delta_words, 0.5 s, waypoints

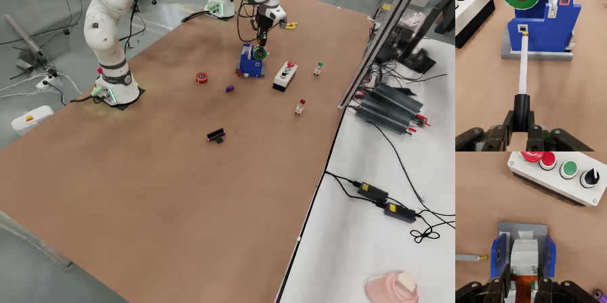R 221 708 1216, 1 100 0, -5 0 -100, 35. L 239 772 1441, -8 81 -58, -99 -1 12, 20. Camera 863, 5 80 60, 100 -6 0

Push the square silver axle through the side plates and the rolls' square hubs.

R down 1 tipaway 0 close 35 L right 8 down 1 near 1 cw 1 tipleft 1 close 20
